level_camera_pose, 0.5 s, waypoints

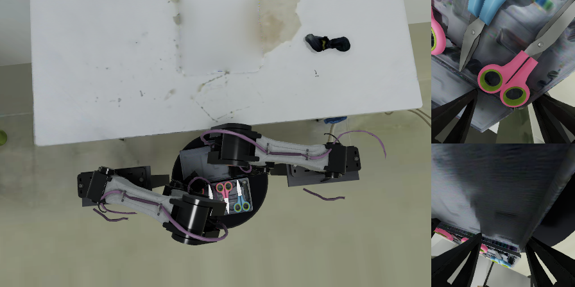R 72 1070 6, -28 92 -27, 94 32 14, 67. L -110 1072 -54, 16 98 13, -72 20 -66, 83. Camera 851, -2 99 11, 100 2 0
R518768251472592473594532514067 L473768237516598513428520434083

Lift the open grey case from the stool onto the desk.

R506747241467588465586543527066 L484748226523596517449527418083
